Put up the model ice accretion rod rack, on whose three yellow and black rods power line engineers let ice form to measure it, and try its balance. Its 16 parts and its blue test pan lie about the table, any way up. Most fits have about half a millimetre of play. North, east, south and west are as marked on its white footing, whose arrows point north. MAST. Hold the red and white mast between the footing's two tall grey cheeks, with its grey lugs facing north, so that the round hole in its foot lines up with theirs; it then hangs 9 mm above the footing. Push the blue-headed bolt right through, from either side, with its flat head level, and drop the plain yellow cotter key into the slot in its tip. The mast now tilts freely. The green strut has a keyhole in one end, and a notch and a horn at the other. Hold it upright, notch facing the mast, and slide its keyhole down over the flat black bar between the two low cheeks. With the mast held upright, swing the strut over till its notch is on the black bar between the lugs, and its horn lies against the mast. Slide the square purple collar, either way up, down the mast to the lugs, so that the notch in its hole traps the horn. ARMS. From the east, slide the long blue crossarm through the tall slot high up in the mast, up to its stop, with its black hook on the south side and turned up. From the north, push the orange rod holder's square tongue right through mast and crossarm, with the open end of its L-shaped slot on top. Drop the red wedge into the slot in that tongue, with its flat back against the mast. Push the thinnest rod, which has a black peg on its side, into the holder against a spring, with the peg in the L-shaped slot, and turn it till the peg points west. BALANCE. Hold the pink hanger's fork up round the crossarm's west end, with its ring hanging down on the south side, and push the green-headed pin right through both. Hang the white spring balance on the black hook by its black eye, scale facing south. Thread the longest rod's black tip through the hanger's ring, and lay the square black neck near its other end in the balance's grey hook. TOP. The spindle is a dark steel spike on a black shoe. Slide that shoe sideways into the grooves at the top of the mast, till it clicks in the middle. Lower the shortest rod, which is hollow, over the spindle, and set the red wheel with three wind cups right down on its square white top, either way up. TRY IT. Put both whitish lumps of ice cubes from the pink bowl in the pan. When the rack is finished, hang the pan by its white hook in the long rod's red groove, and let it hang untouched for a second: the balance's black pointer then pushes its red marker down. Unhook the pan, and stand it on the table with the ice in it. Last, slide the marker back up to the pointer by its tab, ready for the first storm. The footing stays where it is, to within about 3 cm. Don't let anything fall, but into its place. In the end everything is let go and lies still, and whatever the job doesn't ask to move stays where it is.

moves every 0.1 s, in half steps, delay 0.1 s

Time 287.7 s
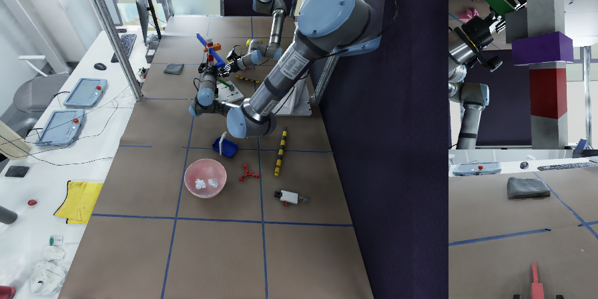C554 R483748596421557522527500596039 L478682535509500600400501509057

R490506505
R490504505500502500500
R490504505
R490504505
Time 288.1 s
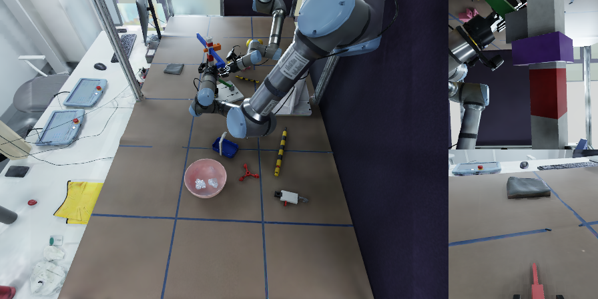C554 R482749596421557522527500596039 L478682535509500600400501509057

R492506504
R492506504
R492504502
R494504502
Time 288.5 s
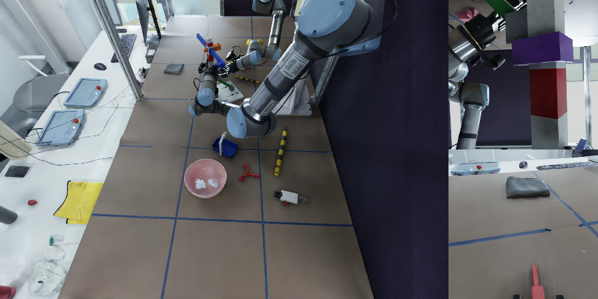C554 R482749596421557523528500596039 L478682535509500600400501509057

R494502502
R496502502
R496500502
hold
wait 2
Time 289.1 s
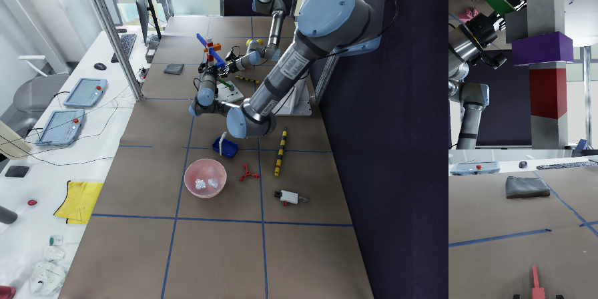C554 R481750597421557523528500596039 L478682535509500600400501509057

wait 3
R512492497
R524484493
R549466485
R571452480
R573450478
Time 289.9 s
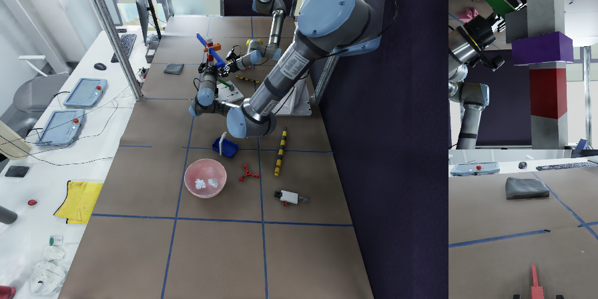C554 R483748596421557523528500596039 L478682535509500600400501509057

R569452480
R551464485
R534476490
R520486495
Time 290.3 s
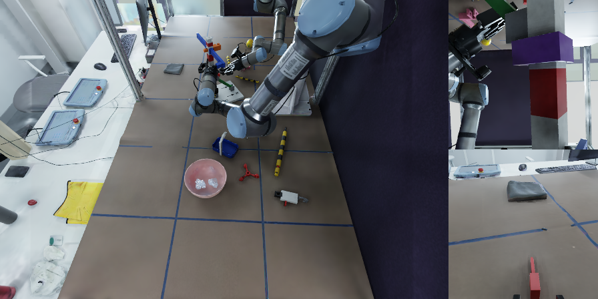C554 R491742594421557523528500596039 L478682535509500600400501509057

R510492497
R506496498
R504498498
hold
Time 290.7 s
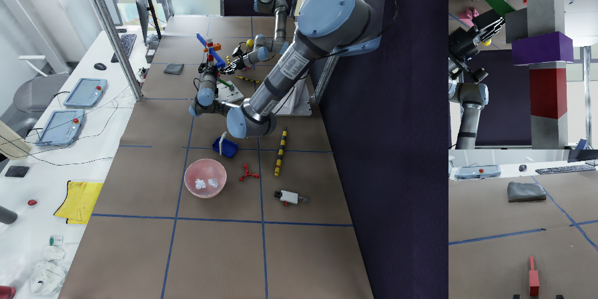C554 R493741593421557523528500596039 L478682535509500600400501509057

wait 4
R490508503
R482512505
R474518507
R470520510
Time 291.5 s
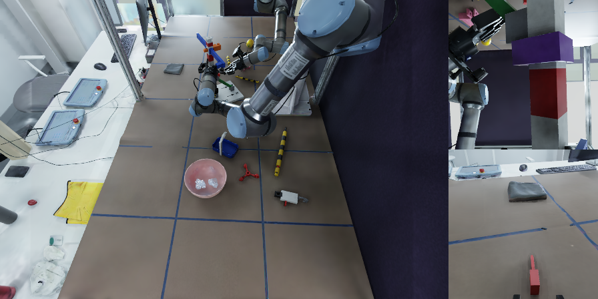C554 R492741593421557523528500596039 L478682535509500600400501509057

R470522510
R470520510
R472518509
R474516509
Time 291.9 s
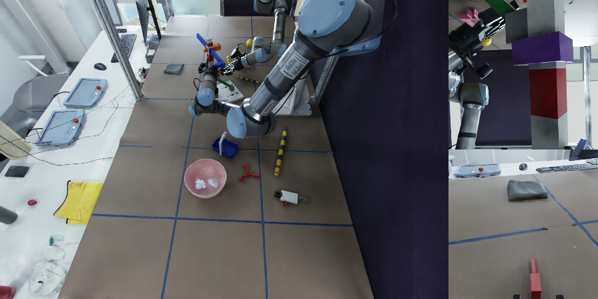C554 R489744594421557523528500596039 L478682535509500600400501509057

R476516507
R478514507
R480512505
R482512505
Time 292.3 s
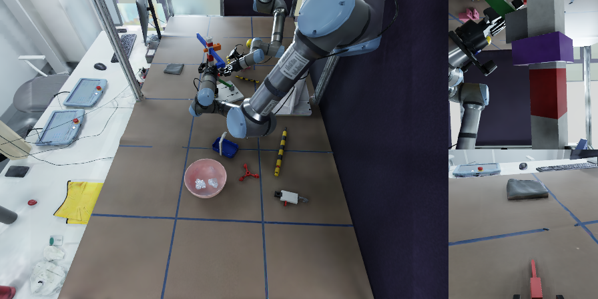C554 R486746595421557523528500596039 L478682535509500600400501509057

R484510505
R486510505
R486508505
R488508505
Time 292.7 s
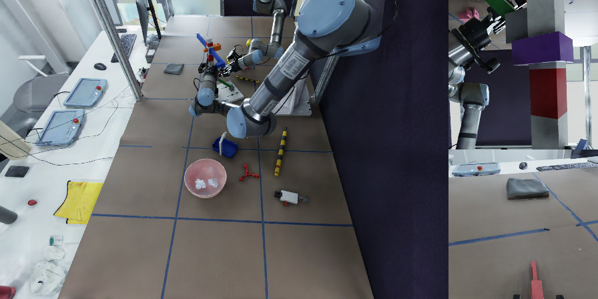C554 R485747596421557523528500596039 L478682535509500600400501509057

R488506505
R490506505
R490504503
R490504503
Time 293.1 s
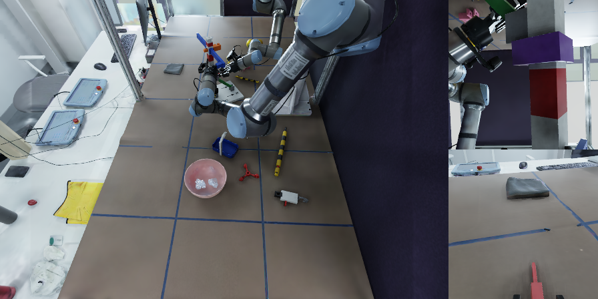C554 R484748596421557523528500596039 L478682535509500600400501509057

R492504502
R492504502
R492506502
R492506504
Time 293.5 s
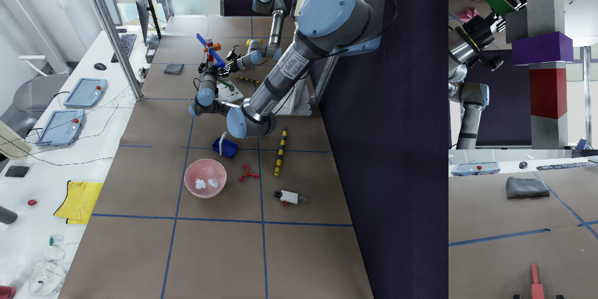C554 R483748596421557523528500596039 L478682535509500600400501509057

R490506505
R490504505
R490504503
R492504502
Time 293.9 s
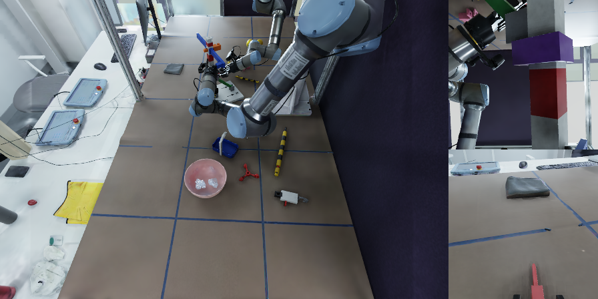C554 R482749596421557523528500596039 L478682535509500600400501509057

R494504502
R494502502
R496502502
hold
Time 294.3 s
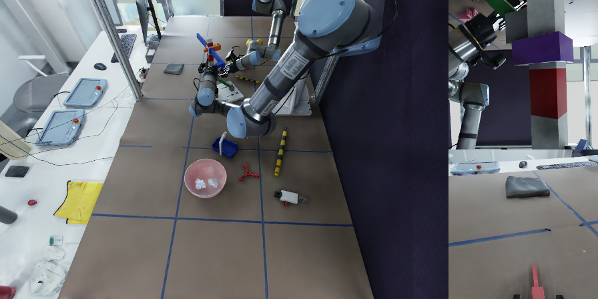C554 R481750597421557523528500596039 L478682535509500600400501509057

hold
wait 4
R500498500500500500460
R500500500500500500460
R500500500500500500460
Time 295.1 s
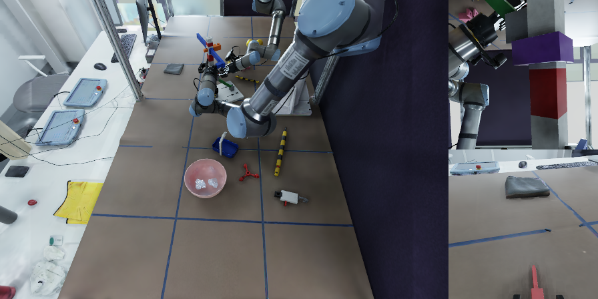C554 R481750597421557523528500596039 L478682535509500600400501509057

hold
R500500500500500500476
R500500500500500500487
R500500500500500500487
